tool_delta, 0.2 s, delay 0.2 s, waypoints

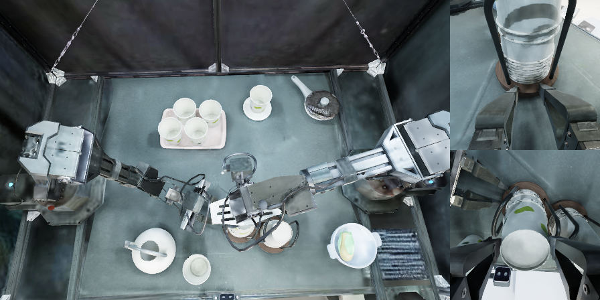R 51 674 64, 1 100 -1, 99 -1 12, 49. L 1 815 81, 87 35 -35, -37 0 -93, 25. Camera 838, 1 94 34, 100 -1 0

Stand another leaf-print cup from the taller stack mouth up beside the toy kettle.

R500500484500500500495 L493503499500496501501
